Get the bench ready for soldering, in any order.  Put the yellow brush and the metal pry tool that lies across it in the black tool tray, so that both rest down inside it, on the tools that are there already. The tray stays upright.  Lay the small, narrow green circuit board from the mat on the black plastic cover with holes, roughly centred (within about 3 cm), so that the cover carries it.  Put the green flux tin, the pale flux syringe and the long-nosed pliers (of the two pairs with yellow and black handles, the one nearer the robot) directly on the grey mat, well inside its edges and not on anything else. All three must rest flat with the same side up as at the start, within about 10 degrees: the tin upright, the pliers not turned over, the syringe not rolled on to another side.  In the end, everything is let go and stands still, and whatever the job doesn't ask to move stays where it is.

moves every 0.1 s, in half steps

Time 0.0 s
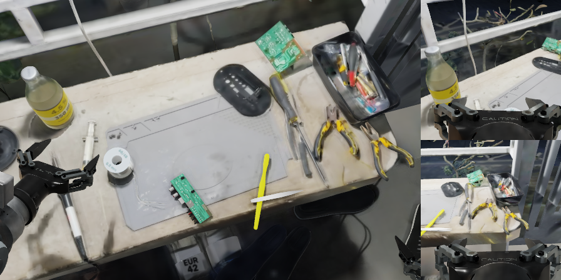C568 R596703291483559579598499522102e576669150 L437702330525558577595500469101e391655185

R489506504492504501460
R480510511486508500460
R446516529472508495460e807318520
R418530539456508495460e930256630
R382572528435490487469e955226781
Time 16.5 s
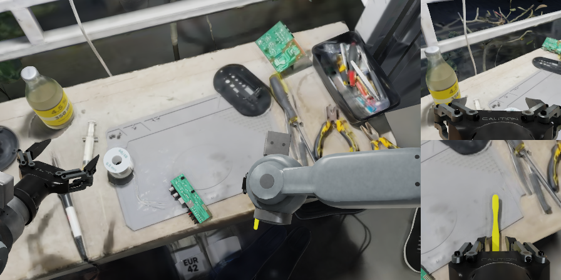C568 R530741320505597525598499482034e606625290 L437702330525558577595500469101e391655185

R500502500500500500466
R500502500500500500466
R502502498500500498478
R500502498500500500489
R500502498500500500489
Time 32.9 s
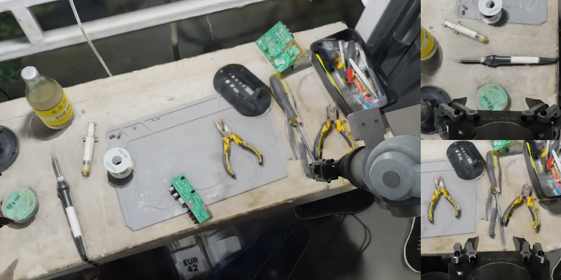C568 R559713325493593536597498525062e632592263 L402719307520597513539504408101e372617214

R540490468502506502500 L468512486488516512500
R516494487 L483506491493506505500
R503498494 L494502501
hold
Re505506495
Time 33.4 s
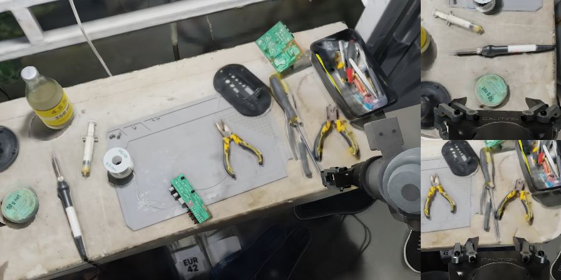C568 R564712321493593537597499522062e636593256 L398721306516599507533501406101e372616218

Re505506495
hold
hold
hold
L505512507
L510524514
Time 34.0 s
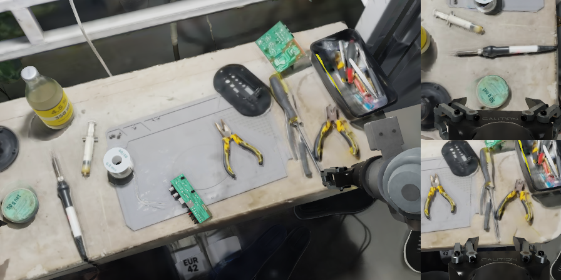C568 R564712321493593537597499522062e637593255 L399723307516599507533501406101e372616220

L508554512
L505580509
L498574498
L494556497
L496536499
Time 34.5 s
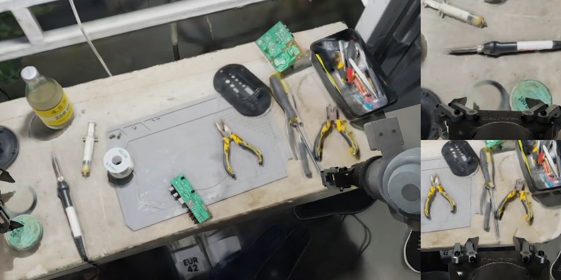C568 R564712321493593537597499522062e637593255 L401738309516598507533501406102e372614231

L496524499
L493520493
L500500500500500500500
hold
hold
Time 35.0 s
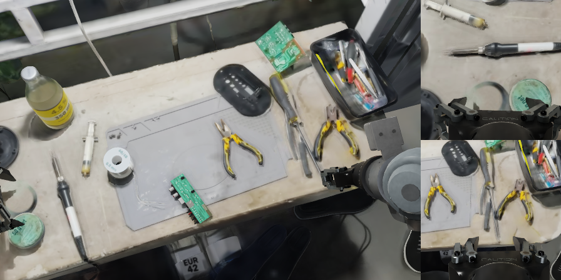C568 R564712321493593537597499522062e637593255 L401737309517598507533501406102e372614231

hold
hold
L500470500
L501438496
L504420464
L507422424502502500500
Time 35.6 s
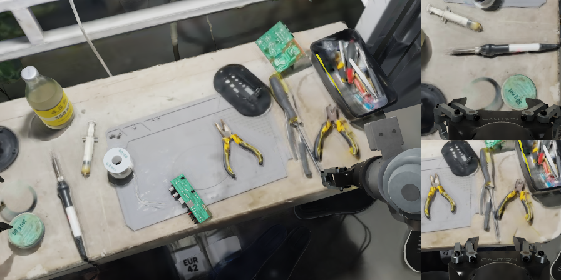C568 R564712321493593537597499522062e637593255 L399726303516599506534500406102e372616220

L510454427
L515478450
L509492473
L508496491
L504496501
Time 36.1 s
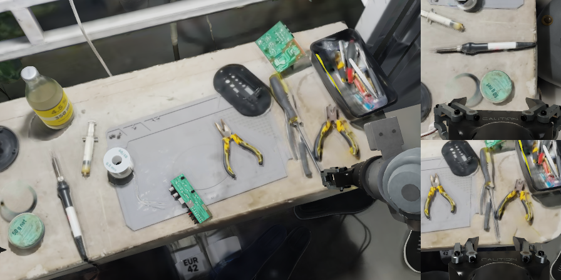C568 R564712321493593537597499522062e637593255 L401721294516598507533501406102e373619206

hold
hold
L508512501
L515524505
L522556504
L524580504
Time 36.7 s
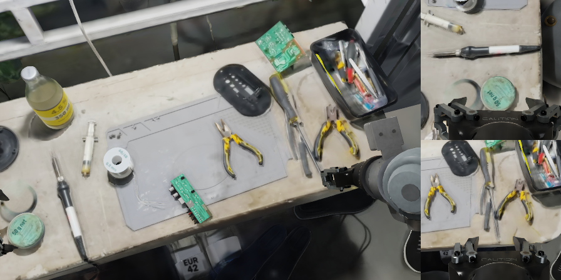C568 R564712321493593537597499522062e637593255 L405729296516598508533502406102e373618210

L511574496
L499556496
L494538497
L494524497
L496512499
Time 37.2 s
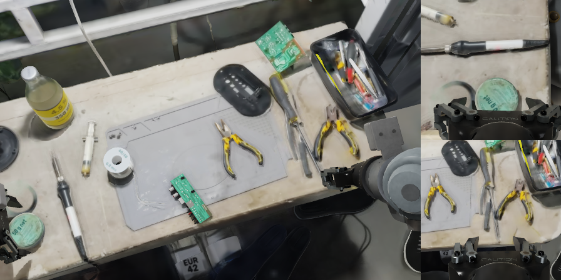C568 R564712321493593537597499522062e637593255 L406740295516598507533501406102e372615219

L498504500
hold
hold
L498502500500498502460
L498502500500498502460
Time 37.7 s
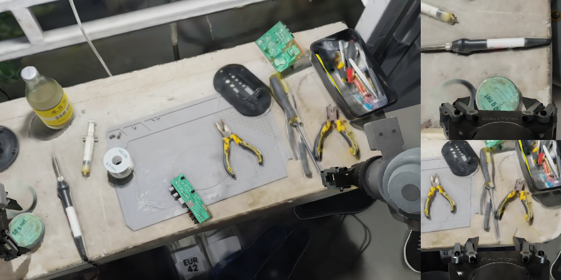C568 R564712321493593537597499522062e637593255 L405740295515599507534501406082e372615219

L502500498500500500460
L502500498500502500460
L502500498500502500460
L502500498500500500460
L504480499
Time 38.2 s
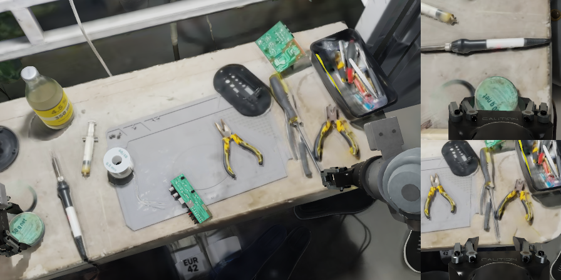C568 R564712321493593537597499522062e637593255 L405740295515599506533501406073e372616218

L504462501
L509436508
L509422508
L510438510
L507460507
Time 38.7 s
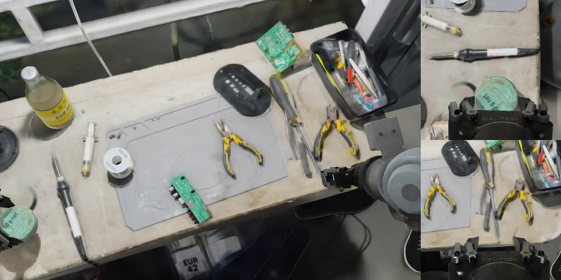C568 R564712321493593537597499522062e637593255 L406726295515599506533501406073e373618211

L504482501
L501494504
hold
hold
L516498511500502500490
L533498522
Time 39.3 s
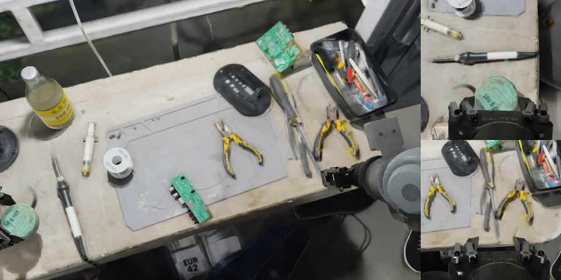C568 R564712321493593537597499522062e637593255 L408724297515599506533501406073e373617213

L566500542502510500490
L592502554500514500490
L607500561500518500490
L607500563500518500490
L607502563500520500490
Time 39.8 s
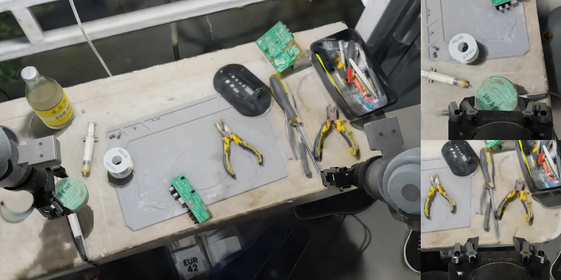C568 R564712321493593537597499522062e637593255 L434724311516599505520501402073e375610242

L602504566500520500490
L604502568500518500490
L604502570502518502490e569474631
L606502571502518502490e580472625
L602502570500516502490
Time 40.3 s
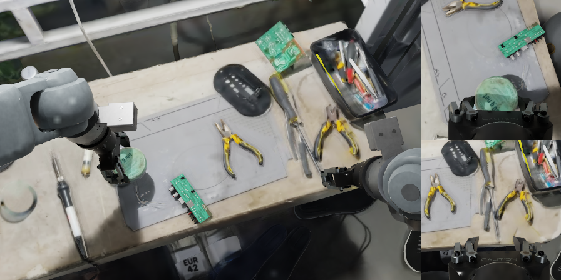C568 R564712321493593537597499522062e637593255 L463725328517599501503501400073e391605275

L579534558500510500490
L561562547502506500490
L527566523e550516549
L508548512e535502530
L491534507
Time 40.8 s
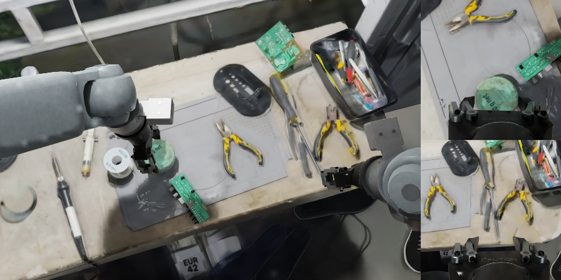C568 R564712321493593537597499522062e637593255 L473737335517599501499502400073e404609289

L495526503
L500512502
L498504502
hold
hold
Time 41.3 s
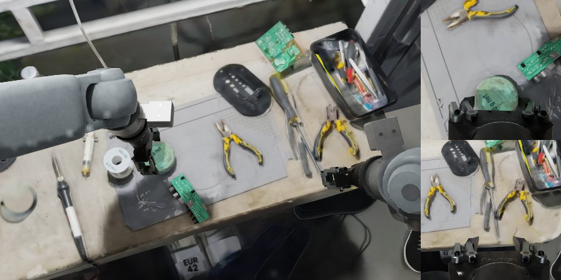C568 R564712321493593537597499522062e637593255 L473740335516599501499501400073e405610290

L500500502500500500516
L500500502500500500516
L500500500500500500514
L500500500500500500505
hold
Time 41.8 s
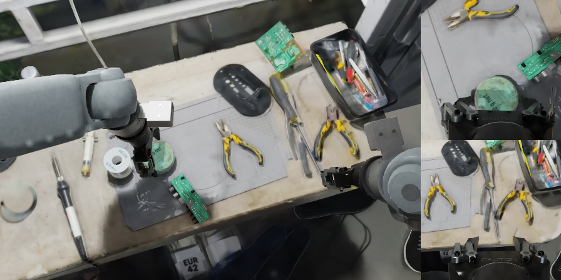C568 R564712321493593537597499522062e637593255 L473740336516599501499502400088e405609290

hold
L498472500
L498446500500498500500
L488432500500472498500
L479432494498450498500e462460461
L466448494500446500500e472450463
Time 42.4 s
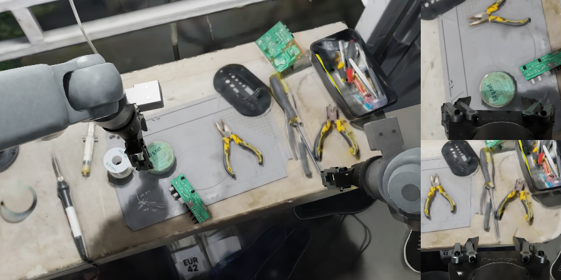C568 R564712321493593537597499522062e637593255 L469726337516599506525501403088e399602284

L459462493502446500500
L450480485498446500500
L447486489498446502500e497446479
L447492491500444502500e492462478
L449494489500446502500
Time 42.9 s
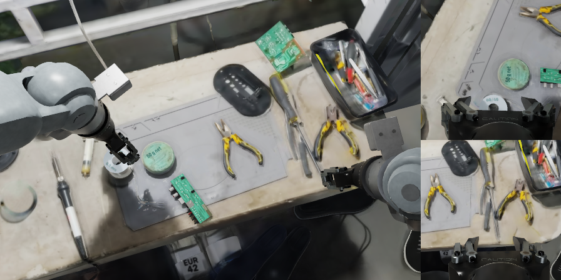C568 R564712321493593537597499522062e637593255 L456721336511599513571502429088e396590277

L449498489500446500500
L453498492500446500500
L452494494500444498500e497472483
L450492496500444498500e506460489
L436496493500448502500
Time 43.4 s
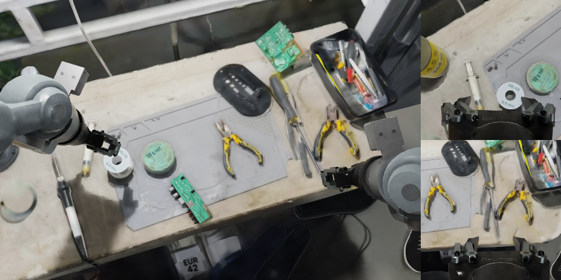C568 R564712321493593537597499522062e637593255 L441720335503598517597501475088e392587271

L439498490500450502500
L453498492500464500500
L468498495500478500500e501484492
L484498497500488500500e508482501
L496498499
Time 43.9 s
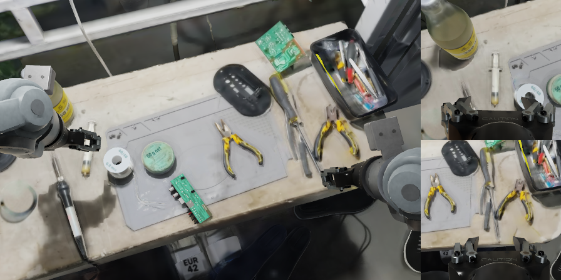C568 R564712321493593537597499522062e637593255 L432719334498598517600502499088e391585267

hold
hold
hold
L503508507498500500460
L502516513498500500460
L498532526500502500465
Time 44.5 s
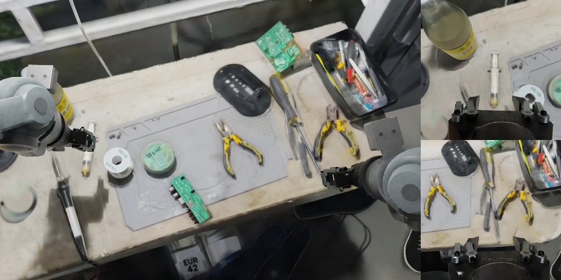C568 R564712321493593537597499522062e637593255 L432722335499599516600501499053e392586270

L498546534502502500484
L497558528500500500494e532520550
L499564520e532524548
L492560511
L493552505
